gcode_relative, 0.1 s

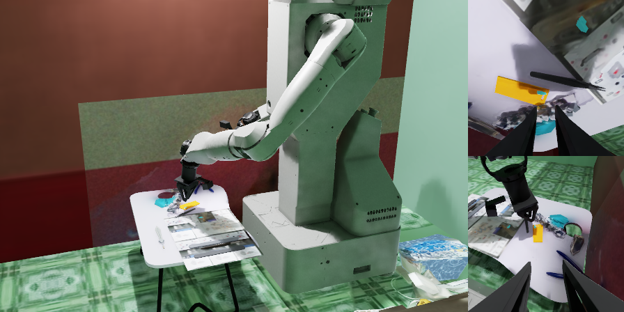R 272 -275 180, 81 31 -50, 35 -94 0, 40. L 454 -145 56, 11 -10 -99, 71 70 0, 23. Camera 894 1714 926, -31 -89 -34, -94 33 0

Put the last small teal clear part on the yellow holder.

T1 G91 G1 X0.0 Y0.0 Z0.0 A0.0 B0.0 C0.0 S40.4
T2 G91 G1 X-3.9 Y12.9 Z3.3 A0.8 B1.0 C6.5 S23.2
